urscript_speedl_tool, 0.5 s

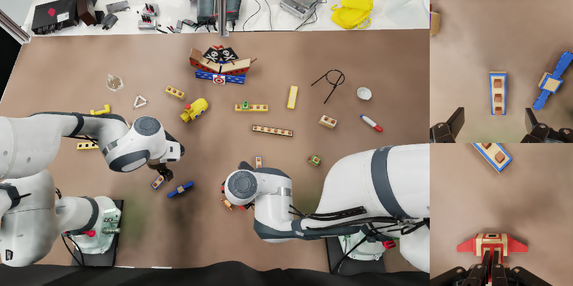R 48 860 63, 1 100 -1, 71 -1 -70, 6. L -266 854 160, -17 97 -18, 75 1 -66, 80. Camera 946, -4 95 32, 100 4 0

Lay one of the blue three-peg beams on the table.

speedl(in_tool([0.001, 0.000, 0.004, 0.00, 0.00, 0.00]), a=5) # right
rq_move(255) # right
speedl(in_tool([0.000, 0.000, 0.000, 0.00, 0.00, 0.00]), a=5) # left
rq_move(21) # left
